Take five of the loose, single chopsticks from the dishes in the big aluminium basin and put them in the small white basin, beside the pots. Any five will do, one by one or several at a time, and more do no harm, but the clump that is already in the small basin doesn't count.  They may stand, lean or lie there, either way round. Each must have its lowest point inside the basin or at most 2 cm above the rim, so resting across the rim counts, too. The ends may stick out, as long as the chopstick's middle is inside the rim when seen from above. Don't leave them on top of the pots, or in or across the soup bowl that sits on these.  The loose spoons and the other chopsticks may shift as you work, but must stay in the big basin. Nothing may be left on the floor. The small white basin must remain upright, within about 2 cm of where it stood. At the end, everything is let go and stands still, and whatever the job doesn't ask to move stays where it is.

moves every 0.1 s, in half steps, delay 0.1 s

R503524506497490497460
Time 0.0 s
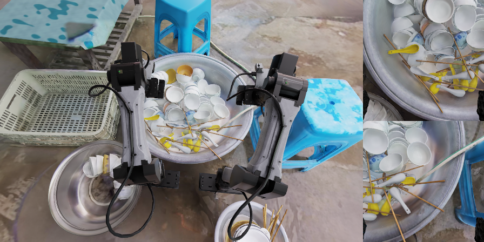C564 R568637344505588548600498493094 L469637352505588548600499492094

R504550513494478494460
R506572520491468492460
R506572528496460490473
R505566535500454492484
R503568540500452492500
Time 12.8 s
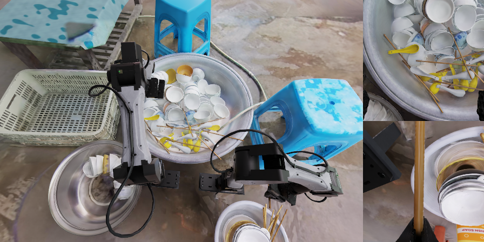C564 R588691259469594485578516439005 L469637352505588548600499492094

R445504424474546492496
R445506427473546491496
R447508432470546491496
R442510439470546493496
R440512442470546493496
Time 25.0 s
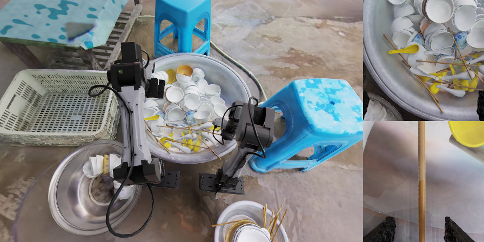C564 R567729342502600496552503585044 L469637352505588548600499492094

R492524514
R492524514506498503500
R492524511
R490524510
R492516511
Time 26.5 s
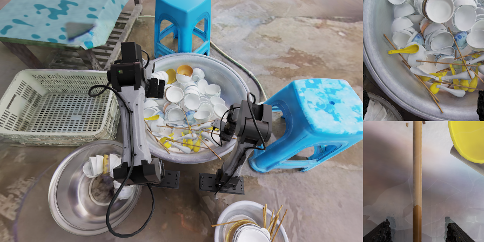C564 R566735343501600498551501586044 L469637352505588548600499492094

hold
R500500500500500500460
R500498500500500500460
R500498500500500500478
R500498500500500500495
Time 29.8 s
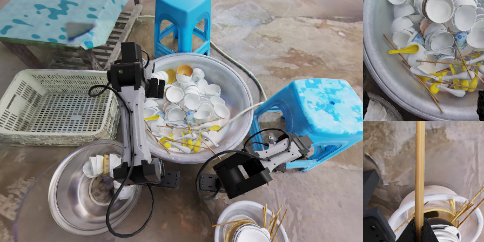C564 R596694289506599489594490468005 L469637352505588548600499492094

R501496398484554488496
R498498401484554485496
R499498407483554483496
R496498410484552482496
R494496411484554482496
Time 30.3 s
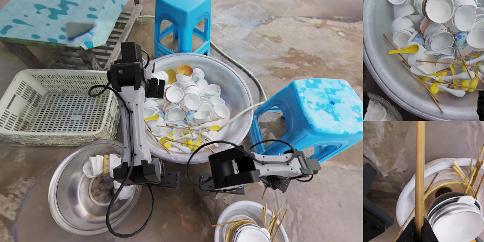C564 R594696270503598481575485436005 L469637352505588548600499492094

R492496411481554482496
R487496415481554482496
R483498417480554483496
R482498418480554483496
R480500420480554483496
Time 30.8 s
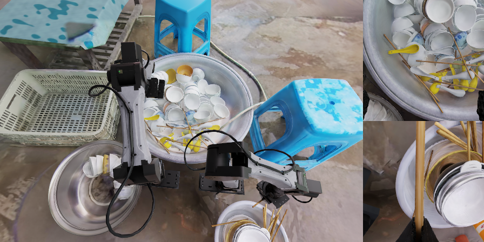C564 R590698257500597477551480417005 L469637352505588548600499492094

R478504420479556485496
R475508423480556486496
R475518425481554488496
R473530427486554489496
R474548435491548494496
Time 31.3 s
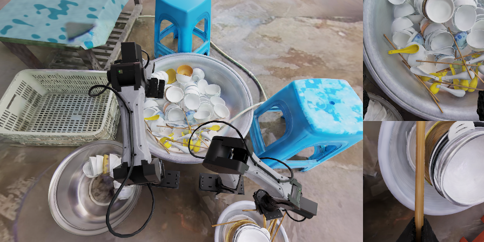C564 R583703244495596473516474405005 L469637352505588548600499492094

R476560444497542500496
R485568458501532501496
R491570466504526501496
R497570472503518500496
R501570476504516499496
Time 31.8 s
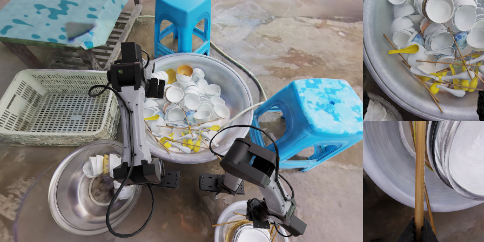C564 R575717238483597481495480402005 L469637352505588548600499492094

R500572480504512499496
R500574483504510501496
R498570487504508501496
R498562487501506501496
R498550487500504500496
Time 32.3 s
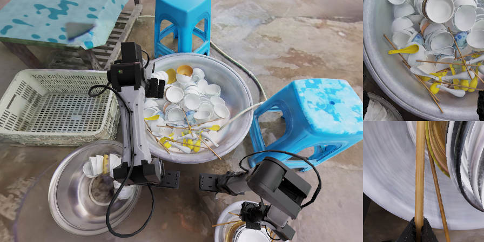C564 R573733238476597492490489401005 L469637352505588548600499492094

R500532486
R501526487497502500496
R500524489
R496526490
R496522490497502500496
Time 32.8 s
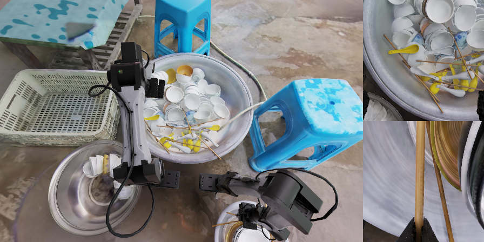C564 R572739238475597494489491401005 L469637352505588548600499492094

R497520492
R496518493499502501496
R494518494
R493518493
R494512492
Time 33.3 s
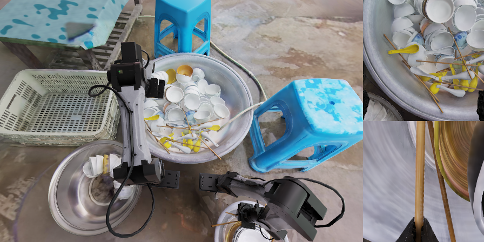C564 R572744238474597495489492401005 L469637352505588548600499492094

R494506492
R496502493
R494502494
R493502496
R491502497
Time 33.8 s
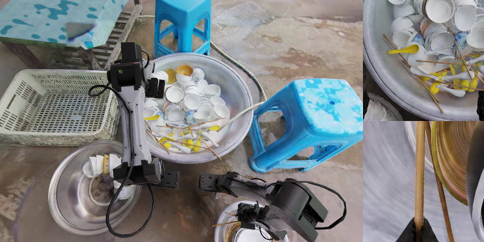C564 R572745238475597494488491401005 L469637352505588548600499492094

R491500497
R494500497
R496500499
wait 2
R499500499501500501514
R499500499501500501513
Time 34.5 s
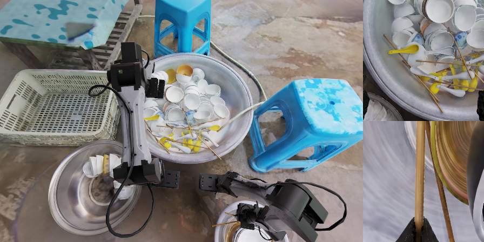C564 R572745238475597495488491401005 L469637352505588548600499492094

R499500499501500501510
hold
hold
hold
hold
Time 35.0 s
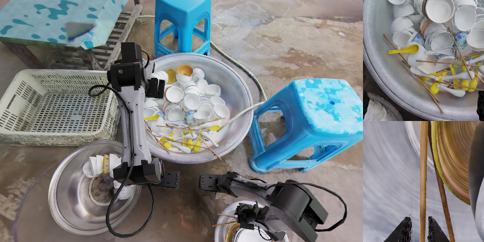C564 R571745238475597495488492401017 L469637352505588548600499492094

hold
R506470503
R510444507501498501500
R523412522504492504500
R537394536506488506500
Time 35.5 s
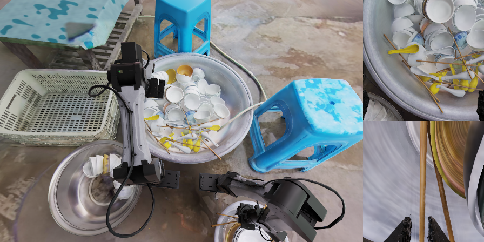C564 R572741238474597495489492401017 L469637352505588548600499492094

R538402559510486510500
R524416579516488515500
R510434590519488518513
R509442592517488517513
R510448593516488512506
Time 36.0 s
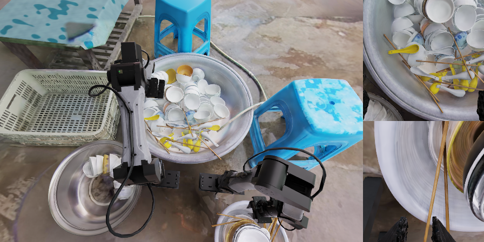C564 R582727245472596493504494400023 L469637352505588548600499492094

R511450592514488511500
R506454595513486510500
R501456593513486510500
R493460596511484508500
R490462596510482507500
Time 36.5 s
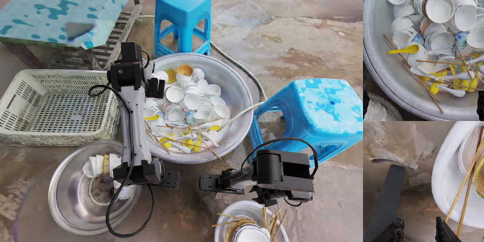C564 R587720261467594494522501402030 L469637352505588548600499492094

R482466596509480506500
R477468595509478503500
R472470592508476500500
R469472590510472498500
R462474588511470497500
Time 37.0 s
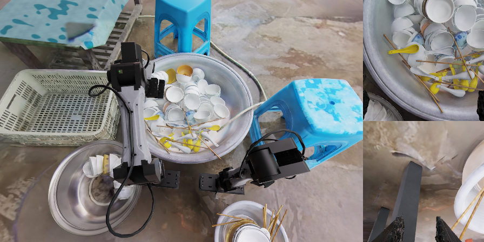C564 R585716281467594489546506412030 L469637352505588548600499492094

R456478586511468497500
R450480583511468497500
R448482580513466496500
R443484576513466496500
R442486574514466494500
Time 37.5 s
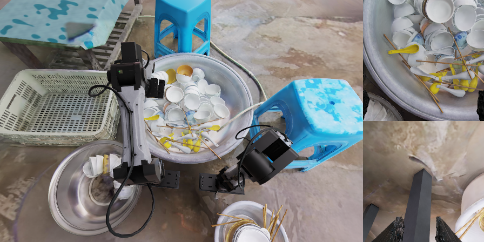C564 R579714298475596485572508431030 L469637352505588548600499492094

R440490573517466494500
R443492576518468493500
R445496577521468493500
R446496581524470493500
R446496584525472494500
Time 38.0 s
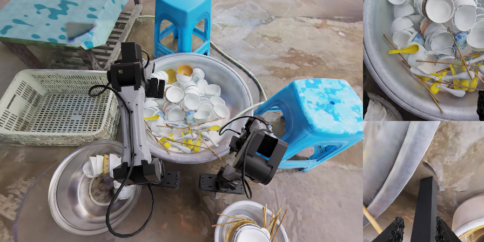C564 R567713311483597483590508457030 L469637352505588548600499492094

R446496587527472493500
R446496593527474493500
R444498596527476495500
R442502594524478495500
R442504591523480497500
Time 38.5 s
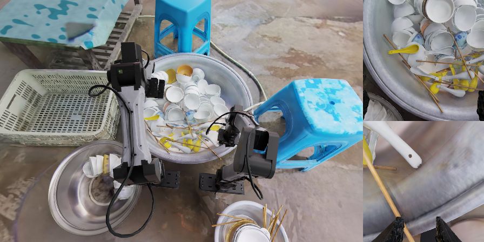C564 R557713323490599488598507479030 L469637352505588548600499492094

R441504593523482497500
R442504594523482497500
R441504593523484497500
R441504593523484497500
R438504590521486498500
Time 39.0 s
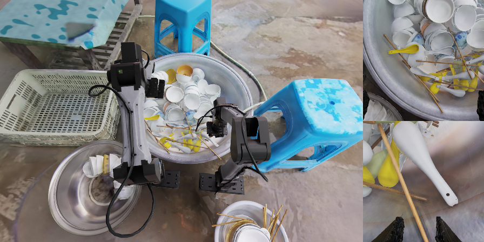C564 R545716336493600494600507497030 L469637352505588548600499492094

R438502590521486495500
R436502589521488495500
R433502586521488495500
R433504583520488497500
R432506579518488495500
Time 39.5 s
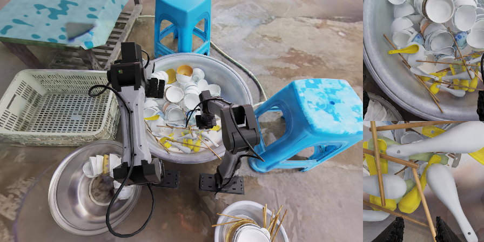C564 R531718350495600499599505512030 L469637352505588548600499492094

R451502562516494498500
R456504554516496498500
R457504550516498498500
R453506552516496498500
R461504543513498498500
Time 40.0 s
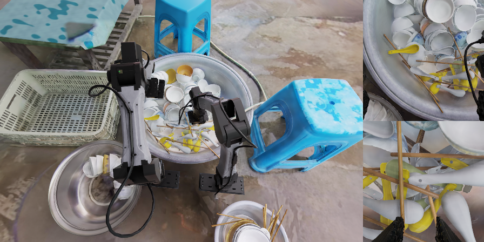C564 R522720358497600502598502520030 L469637352505588548600499492094

R470506540513500498500
R475508537513500498500
R475512534513500501500
R474512533513500501500
R475508534513500501500
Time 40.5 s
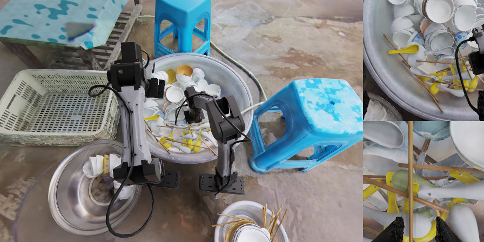C564 R519723361498600503597501523030 L469637352505588548600499492094

R474506536513500501500
R474506536513500501500
R475506534513500501500
R479504530513502501500
R482500527513502501500
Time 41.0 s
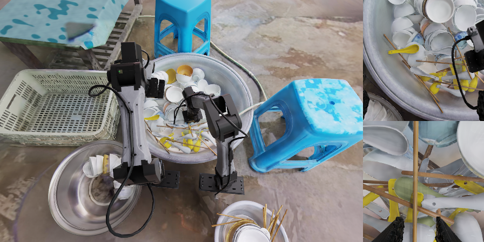C564 R517725363498600503597501524030 L469637352505588548600499492094

R483496526513502501500
R485496524513502501500
R486496523511502503500
R485496521510502501500
R488496519508502500500
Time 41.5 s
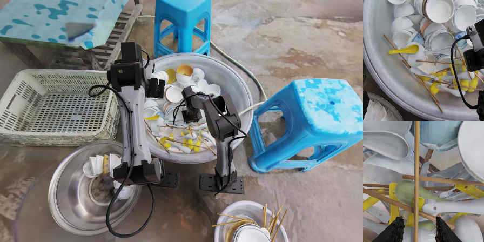C564 R516726364498600505597501524030 L469637352505588548600499492094

R492496514506502500500
R496498510
R501500504
hold
hold
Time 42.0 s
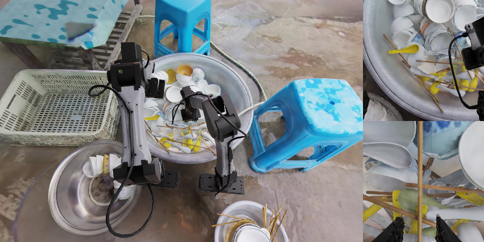C564 R514725366498600509597500523030 L469637352505588548600499492094

hold
R500526500
R497552500
R497568503
R497568500
R497556500
R499534499
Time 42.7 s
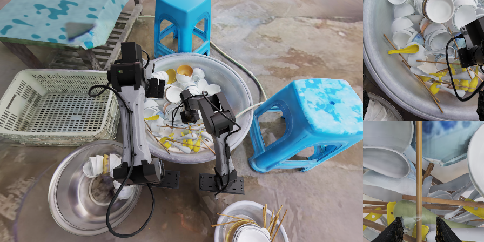C564 R514735367498600508597500523030 L469637352505588548600499492094

R500530494
R501528493
R501532490
R503532486
R503528486
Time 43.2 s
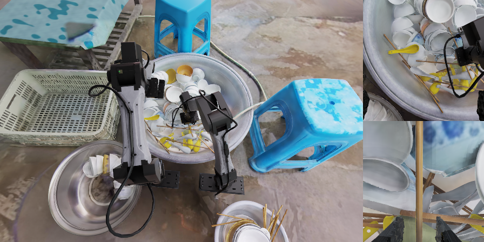C564 R513740369498600510597500523030 L469637352505588548600499492094

R503526489
R503526489
R503524486
R503518486
R503510489
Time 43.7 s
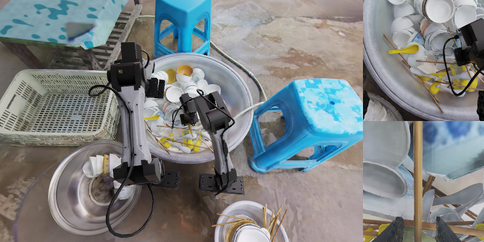C564 R513743369498600509597500523030 L469637352505588548600499492094

R503508486
R503508486
R504508484
R504508484
R504508484
R501506490
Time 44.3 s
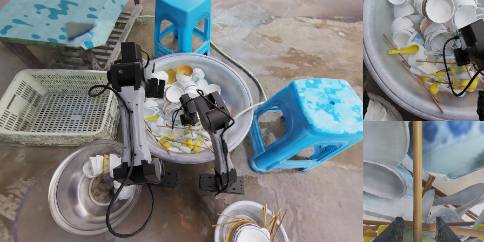C564 R514744368498600509597500523030 L469637352505588548600499492094

R500502494
hold
hold
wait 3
R500500500500498500470
R500500500500498500470
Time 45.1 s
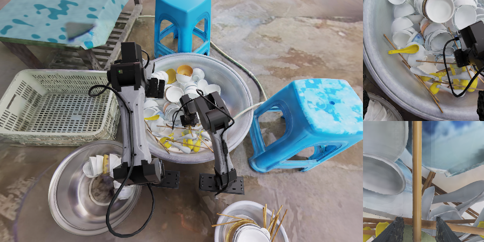C564 R514745367498600508597500523020 L469637352505588548600499492094

R500500500500498500491
hold
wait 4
R501482490492500500496
R504464479483500497496
R512436467476500496496
